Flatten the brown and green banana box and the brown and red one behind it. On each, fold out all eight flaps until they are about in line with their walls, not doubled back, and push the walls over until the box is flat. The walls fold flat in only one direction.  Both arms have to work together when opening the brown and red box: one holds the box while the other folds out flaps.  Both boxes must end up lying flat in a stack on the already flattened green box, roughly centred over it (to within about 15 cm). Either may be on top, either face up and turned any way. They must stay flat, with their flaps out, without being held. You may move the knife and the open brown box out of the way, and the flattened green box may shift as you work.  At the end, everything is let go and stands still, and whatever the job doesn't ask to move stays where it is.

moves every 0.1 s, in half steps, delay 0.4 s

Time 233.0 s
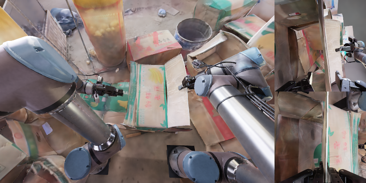C565 R557645320443582503418443505005 L476663322599512490511401489055

L502492511498494507500
L502496506
hold
hold
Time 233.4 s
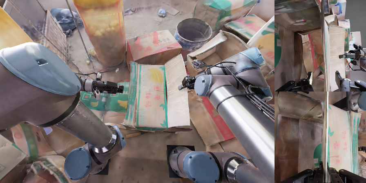C565 R557645320443582503418443505005 L477660326598520496520402494055

hold
hold
hold
hold
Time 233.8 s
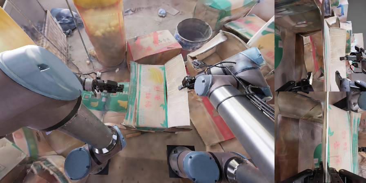C565 R557645320443582503418443505005 L477660327598522497521402494055

hold
L510504499499500498495
L521506500499500496495
L533510498498500494495
L541512498498500491490
L541512498499500493500
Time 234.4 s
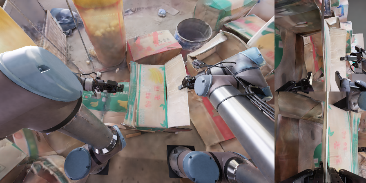C565 R557645320443582503418443505005 L477660327598522497522403494055

L543512497498500494490
L544512499499500496490
L546512497499500498495
L547512499
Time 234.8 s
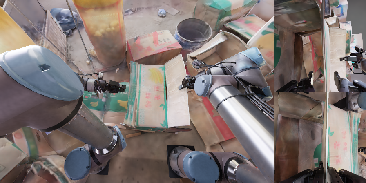C565 R557645320443582503418443505005 L481661327598519497519402495050

L548510498
L546510497
L533506498500500500460
L523504499500500500460
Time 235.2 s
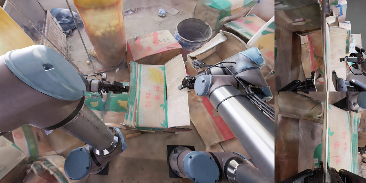C565 R557645320443582503418443505005 L486662327598518497518402495040

L513502499500500500460
L506502500
L503500500500500500475
L500500500500500500490
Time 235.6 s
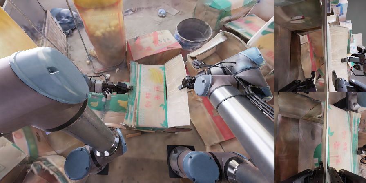C565 R557645320443582503418443505005 L491663326598518497518402496040

L500500500500502500495
L500500500500500500495
L500500500500500500495
hold
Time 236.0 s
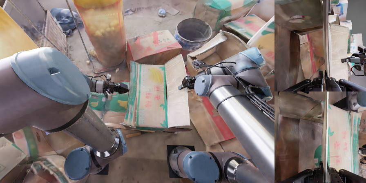C565 R557645320443582503418443505005 L492663326598518497518402496006

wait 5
R498494504 L498494501499500508495
R497490505500498497495 L500486503500500518495
R497486508 L500480506500498527495
R496482511499498496495 L499474508501498534495
R496482511498498494495 L500472506500498537495
R495480512498498494495 L500472506500496537495
R495482512498498494495 L498472504500496537495
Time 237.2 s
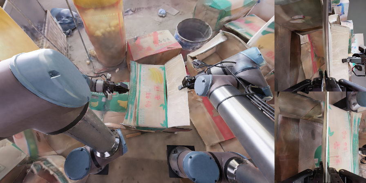C565 R557645321443582503418443505005 L492662327597522497522403496006

R495482512499498493495 L498472504500496537495
R492478515499496493495 L497466503500494543495
R489476518498494491495 L496462501498494549495
R491480514499496493495 L496468501499494541495
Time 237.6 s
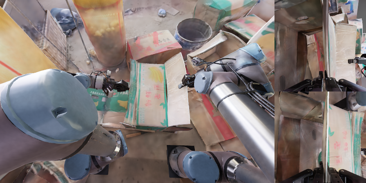C565 R557643322445583502417445505005 L492659327593537498537407496006

R488480516498494491495 L494468500499492544495
R485480516498492491495 L493468498500490545495
R483480517496490490495 L490468495500490548495
R479480518498490489495 L489468494498488549495
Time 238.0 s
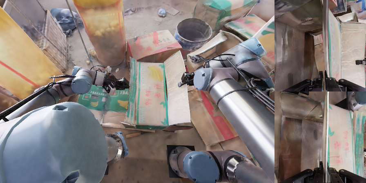C565 R556640324447585500415447504005 L491656327585553499553415497006

R476482518497486487495 L488472484497484548495
R473484515497482487495 L485476476497480545495
R478488511498484489495 L489482478496484535495
R478490506499482490495 L488488471498482528495
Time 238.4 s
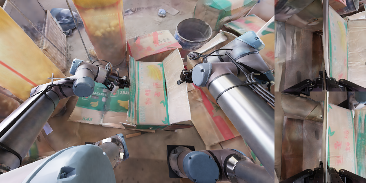C565 R554638325450587497413450502005 L490652327574568502568426500006

R479494503499482493495 L489490467497482521495
R479494500500482494495 L488492462497482518495
R477496498500480494495 L487492458499480517495
R476496497500480494495 L487494455499480517495
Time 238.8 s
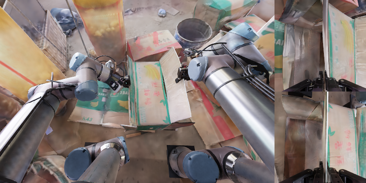C565 R551636327455589493411454497005 L489650324560580505579439507006

R482496497502484496495 L491496465499484511495
R482496497502484496495 L492496464499484511495
R482496497502484496495 L491496463498484510495
R479496497502482496495 L491496460498482510495
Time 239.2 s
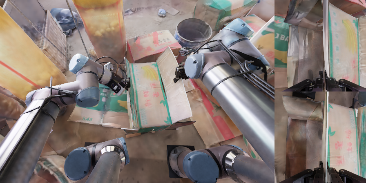C565 R548635327457590490411457490005 L487649319554584508583446514006

R482498497502484496495 L492496464498484507495
R479498497502484496495 L494498463497484508495
R479498497502482496495 L493498461498482510495
R476496497502480496495 L492496457498482510495
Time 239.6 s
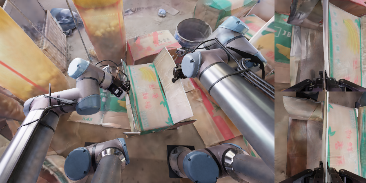C565 R546635326460591488411458484005 L486649315549587511584450520006

R479496497502484496495 L492496464497484508495
R479498497502482496495 L494496463498484507495
R476498497502480496495 L494498460497482508495
R475498498502478496495 L494498457497480508495
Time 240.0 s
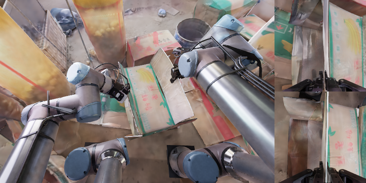C565 R544635326462591485411459477005 L485648310545588514584453526006

R477498498502482496495 L497498466498482507495
R477498498502482496495 L495498464498482507495
R475498498502482496495 L495498461498480507495
R472498498502480496495 L494498457498478507495
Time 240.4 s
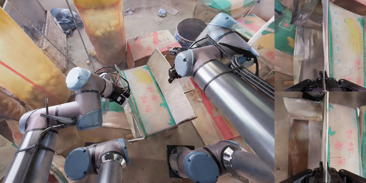C565 R541634325465592483413461470005 L484648306540590516584457533006

R477498498500482497495 L497498466497484505495
R473498502502480496495 L495498464497480505495
R470498505502476496495 L497498463497478505495
R473498505503480497495 L498498470497480505495
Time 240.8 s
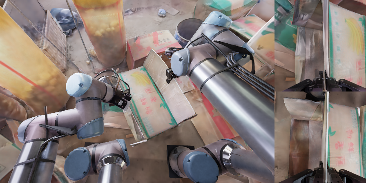C565 R538634325467593481415463464005 L483648301536591518582460540006

R470498505503476497495 L498498464497476505495
R466498506503474497495 L498498462497474505495
R473498505502478499495 L499498469497478505495
R470498511500476497495 L499498472495478504495
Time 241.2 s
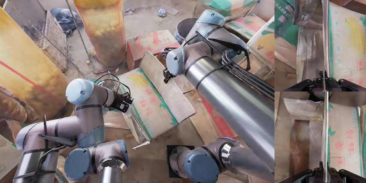C565 R535634325470593479418464456005 L483648297532593520579462548006

R466498516500474497495 L502498475497476503495
R463498519502472496495 L502498475497472503495
R463498522503472497495 L502498477497472503495
R460500521503470497495 L503500479498470504495
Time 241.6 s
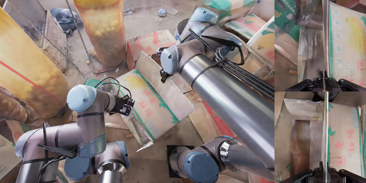C565 R531634326473594477422465448005 L483647293528594521575465556006

R459500523503470497495 L504500480498470504495
R457502524503468497495 L507500481498470504495
R460502521503470497495 L507500483497472503495
R460502521502470499495 L510500484497470503495
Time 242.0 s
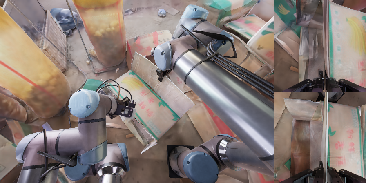C565 R527634328477594475428466439005 L483647290524594522569467564006

R457502521502470499495 L510502484498470501495
R457502521502468499495 L510502484498468501495
R459502520502470499495 L509502486498470501495
R458504518502470499495 L509502486498470501495
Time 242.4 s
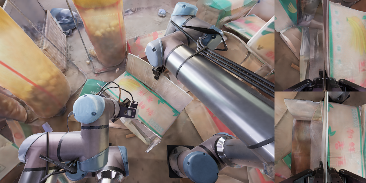C565 R523634331481595473436468430005 L483648288520595524561469573006

R458504518502470499495 L511504488498470501495
R456506517502468499495 L512504487498470501495
R458506516502470499495 L512504487498472501495
R458506516502470499495 L512506489500472500495
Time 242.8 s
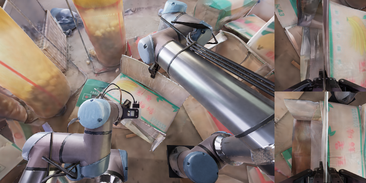C565 R518634333485595472445468423005 L484648286516595525551470580006

R458506516500470500495 L513506491500470500495
R456508517500470500495 L513508494500470500495
R456508517500470500495 L514508495500470500495
R456510517500470500495 L513510499500470500495
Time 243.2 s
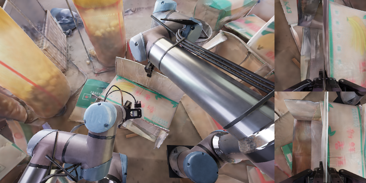C565 R513635335489595471455469416005 L486649284512596526541471586006

R458510518500472500495 L514510504500472500495
R459512520500472500495 L514512507502472499495
R462512520500474500495 L514512507502474499495
R465512518500476500495 L512510508502478499495
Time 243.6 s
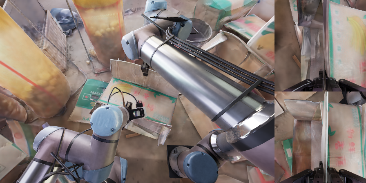C565 R508636337493595470466469411005 L487650283509596527530471591006

R469512516500478500495 L512510508502480499495
R471512515500480500495 L511508509500482500495
R475510514500482500495 L511508509500482500495
R476510513499484498495 L509508511500484500495
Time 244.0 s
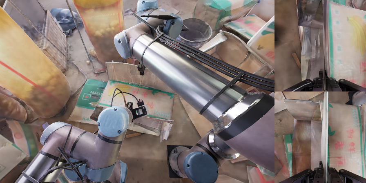C565 R503637340496595469476469408005 L489651284506596528520471594006

R478508511499486498495 L509506511500486500495
R479508510499486498495 L509504511502486499495
R481508509500488500495 L508504509503488500495
R484508509500488500495 L508502509503490500495
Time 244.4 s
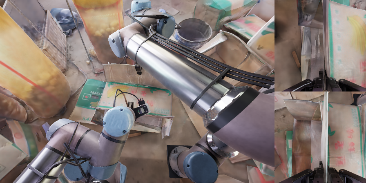C565 R500638341498595469483469406005 L490653284504596528513471595006

R485506508500490500495 L508502509503490500495
R487506506500490500495 L507500508502492499495
R490504506502492499495 L505500509500492500495
R493506504 L504502507
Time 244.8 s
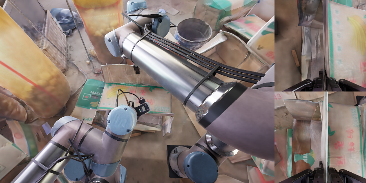C565 R498639343500595469488469406005 L491654285502596528508471596006

R494508502 L502502506
R496508501 L501504504
R497510500 L501504504
R497510500 L503506503
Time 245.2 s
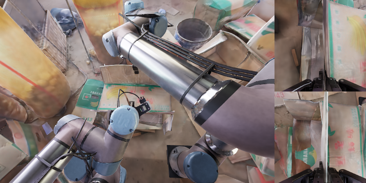C565 R496640343501595469491469405005 L491654286501596529504471596006

R499512498 L501506502
R499512498 L501508502
R500510500 L501506502
R500510500 L501506502
